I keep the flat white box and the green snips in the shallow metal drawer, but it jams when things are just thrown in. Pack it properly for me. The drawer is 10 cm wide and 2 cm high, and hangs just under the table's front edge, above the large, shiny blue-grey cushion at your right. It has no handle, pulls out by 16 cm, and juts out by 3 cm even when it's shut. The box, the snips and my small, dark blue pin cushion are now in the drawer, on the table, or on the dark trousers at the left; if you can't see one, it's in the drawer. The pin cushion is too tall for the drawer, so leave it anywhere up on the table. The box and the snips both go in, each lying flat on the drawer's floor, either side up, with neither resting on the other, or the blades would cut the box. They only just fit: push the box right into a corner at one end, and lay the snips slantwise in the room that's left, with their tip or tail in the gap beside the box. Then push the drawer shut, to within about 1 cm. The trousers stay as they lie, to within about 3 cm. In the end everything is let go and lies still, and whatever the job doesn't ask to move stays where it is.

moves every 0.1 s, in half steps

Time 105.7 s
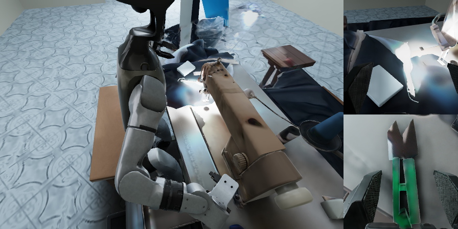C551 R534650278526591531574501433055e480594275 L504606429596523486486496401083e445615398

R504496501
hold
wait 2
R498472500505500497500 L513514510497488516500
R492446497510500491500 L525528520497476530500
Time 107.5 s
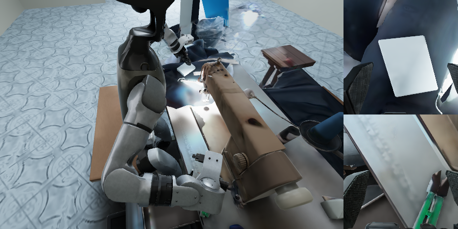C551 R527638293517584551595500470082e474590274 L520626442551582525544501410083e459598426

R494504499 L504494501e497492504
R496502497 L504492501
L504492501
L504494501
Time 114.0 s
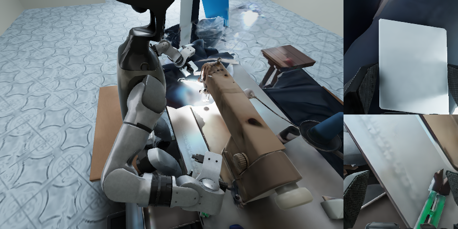C551 R526638293516585551595501469082e474589274 L524639442549575544560508420070e459609418

L500502502500500500479
L500502502500500500480
L500502502502500500480
hold
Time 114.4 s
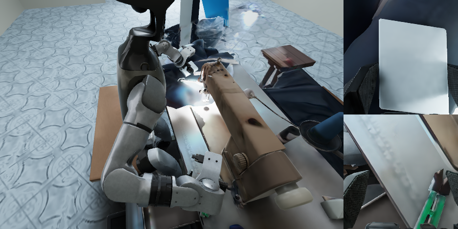C551 R526638293516585551595501469082e474589274 L524639442550575544559507420070e459609418

hold
hold
hold
L498482498500504500490
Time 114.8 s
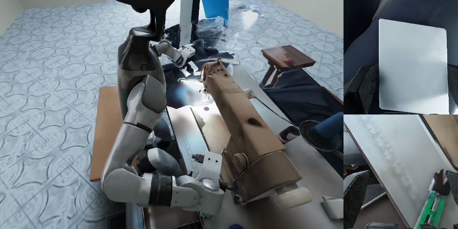C551 R526638293516585551595501469082e474589274 L524639442550575544559508420070e459608419

L497464495500506500490
L494454485498520500490
L494452475496530497490
L497468479498524498490
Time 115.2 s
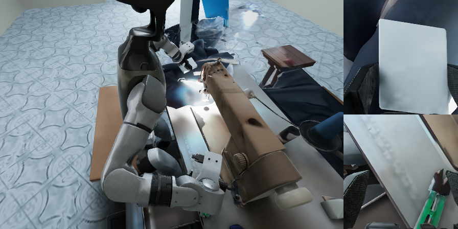C551 R526638293516585551595501469082e474589274 L522633441553575540551510415070e457605421

L502482486496512497490
L505494493
L503496496
L502496498
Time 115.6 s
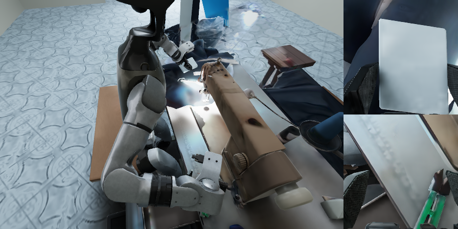C551 R526638293516585551595501469082e474589274 L522632439555575537548508413070e457604422

L502496498
L502496498
hold
hold
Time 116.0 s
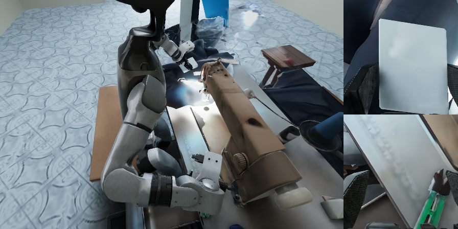C551 R526638293516585551595501469082e474589274 L523631439555575536548507412070e456604422

hold
hold
L495500471500518498490
L489498441498536498490
L484496414498552498490
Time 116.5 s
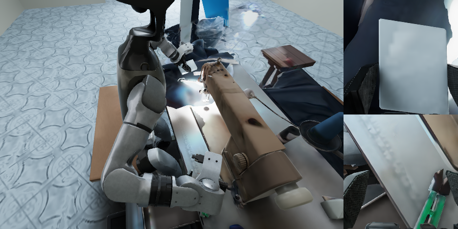C551 R526638293516585551595501469082e474589274 L521631432560575527536505407070e453603421

L483494404499558496490
L482494398499562496490
L482494398499564496490
L480494397499564496490e467470501
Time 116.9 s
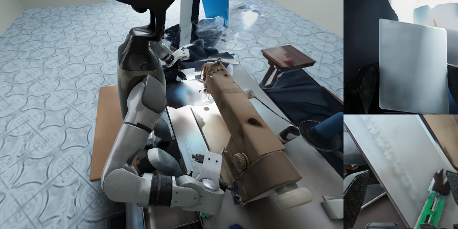C551 R526638293516585551595501469082e474589274 L518631415566575501499502400070e447600420

L480494397499562494490e473466506
L483494394497564493490
L483494392495564493490
L483500392495564495490
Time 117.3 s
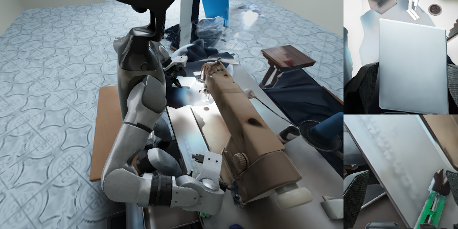C551 R526638293516585551595501469082e474589274 L514631398563574476462503408070e446592423

L485498382491564494490
L492500375489562494490
L488508374492560501490
L482524365498554512490
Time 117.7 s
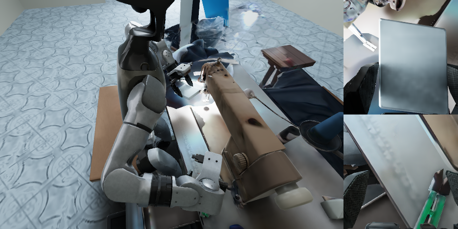C551 R526638293516585551595501469082e474589274 L518628380556570455431509428070e463585429

L469542357502548525490
L462556348507548532490
L465574371521548534490
L488568387526546525490
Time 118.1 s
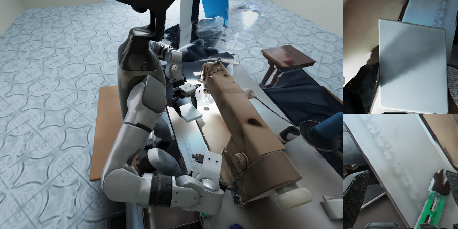C551 R526638293516585551595501469082e474589274 L517634352532575442412501452070e491601419

L502560389525544518490
L506554412524536514490
L510542429519528509490
L507538461511516506490
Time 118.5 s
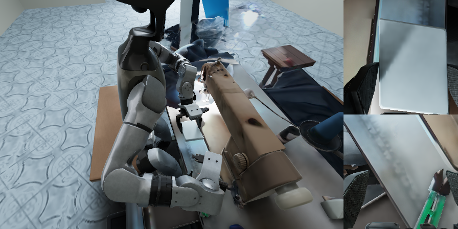C551 R526638293516585551595501469082e474589274 L518642336514584447404497471070e506603402

L507542485506506501490e510496486
L503534494
L501526492
L501516492
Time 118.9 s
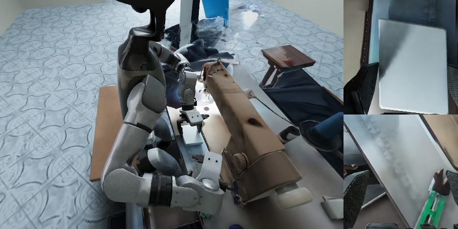C551 R526638293516585551595501469082e474589274 L519648336513585449404497471070e506603401

L499512492
L501504492498502498514
L501500492498502498514
L501498492498502498511
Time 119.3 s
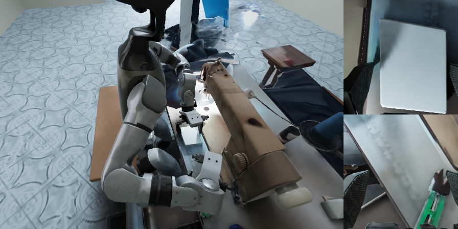C551 R526638293516585551595501469082e474589274 L519649337513585449404497471081e506603401

L500496490
L500496490
L499496492
L501498494
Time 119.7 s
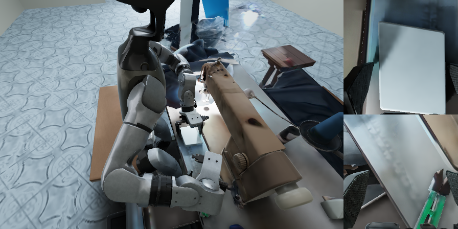C551 R526638293516585551595501469082e474589274 L519649336513585448404497471082e506604400

L501498496
hold
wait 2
R493502543500484500500 L497472508487500496500
R484502585500468500500 L495446517475500494500
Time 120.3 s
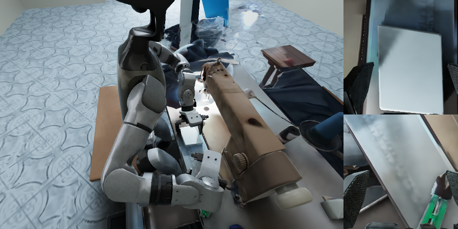C551 R525638296513584552597501474082e475590274 L519647336514582445404498472082e505603403

R475504628500452500500 L481436554471500491500
R472504643500446500500 L468436574469502491500
R469506651502444500500 L459448599475502492500
R463508650502444502500 L452448595473506491500
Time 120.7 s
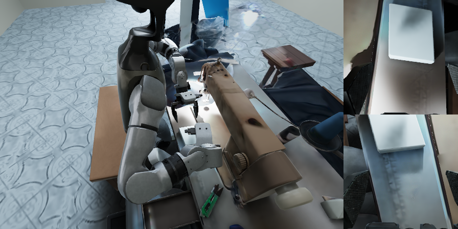C551 R523638321498584555600498506082e484593274 L514639353519574435405497469082e491595423

R459512625499454506500 L452452595473508490500
R461514599497462508500 L454454596476508488500
R467514551497480508500 L466458582480508487500
R476510520497490506500 L475464565482506489500
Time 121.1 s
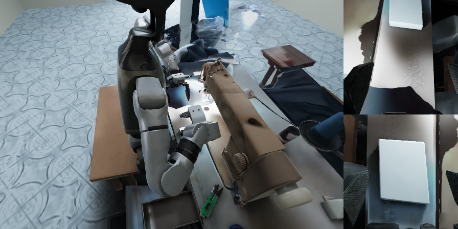C551 R519639337486583553597500525082e497598278 L507633372521566427404498471082e470578432

R488506502 L487478532487504492500
R495502503 L493490515494502497500
L496500501
L495504505
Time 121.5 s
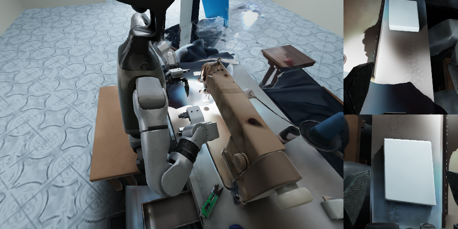C551 R517640337485584552597502526082e497598278 L506630374522561424404501473082e467574432

L497506506
L497506506
L497504506
L497504504
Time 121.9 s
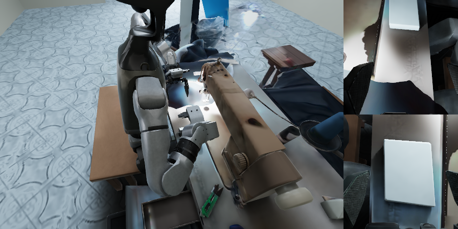C551 R517640337485584552596501527082e497598278 L506631374522562424404500473082e467574432

L498502502
hold
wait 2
R504516501490496498500
R508534503481492495500
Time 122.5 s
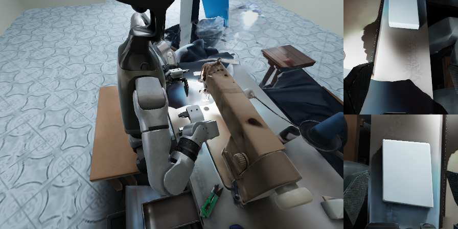C551 R518640338485585550596500529082e498599279 L506631375521562425404500472082e467574432

R502546500482494497500
R497550493490498500500
R495542493
R499534496
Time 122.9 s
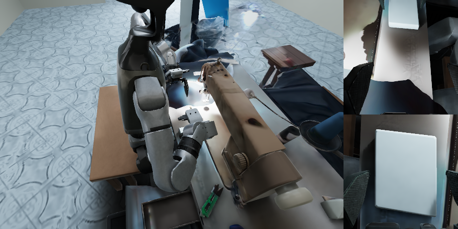C551 R518647338485588545595500530082e500601281 L506631375521562425404500472082e467574432

R498524498
R498518498
R496510497500500502466
R496506497500500502466
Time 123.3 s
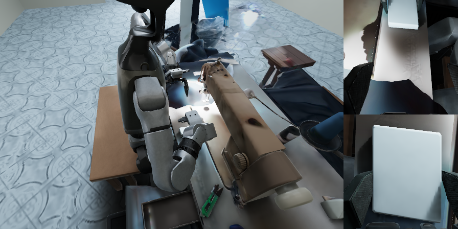C551 R519650338485588545595500531069e500601281 L506631375521562425404500472082e467574432

R498504498500500502479
R498504498500502502480
R499504496498502502480
R499504496
R499504496
R498504498
R498504498
R498504498
R498502498
R498502498
R498502498
R498502498
R498504498
R498504498
R498502498
R498502498
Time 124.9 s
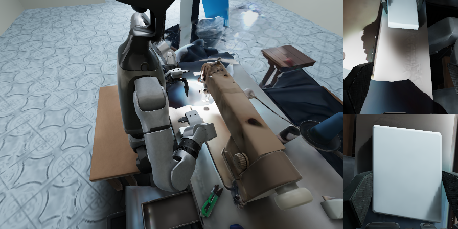C551 R518650338485588545595500531069e500601281 L506631375521562425404500472082e467574432

R498502498500500500514
R498502498500500500505
hold
hold
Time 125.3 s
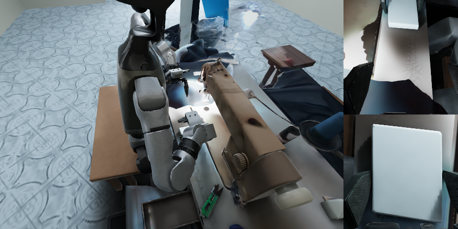C551 R518650338485588545595500530075e500601281 L506631375521562425404500472082e467574432

hold
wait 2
R500504498
R500506500500500498500
R500506498500500498474
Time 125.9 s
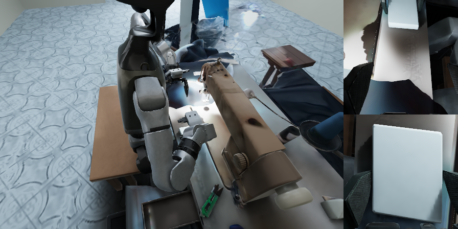C551 R518650338485588545595500531072e500601281 L506631375521562425404500472082e467574432

R500506498500502498474
R502504498498502498480
R502504498498502498480
R502506498498502500480
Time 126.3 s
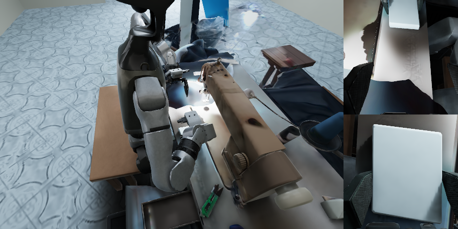C551 R518650338485588546595500532069e499601281 L506631375521562425404500472082e467574432

R502504498
R502504498
R502504500
R502506498
R502506498
R502504500
R502504498
R500504500
R500504500
R502504500
R502504498
R502506498
R502504498
R500484498
R500464500
R500448486500512500490
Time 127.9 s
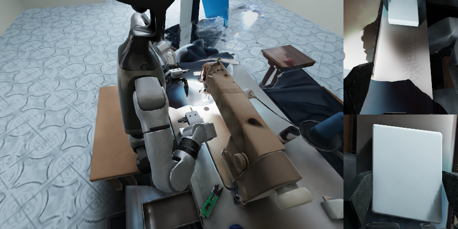C551 R519648336487589543596500529069e498600280 L506631375521562425404500472082e467574432

R501440482504520499490
R504458454504540499490
R510474437507552497490
R519484424505562495490
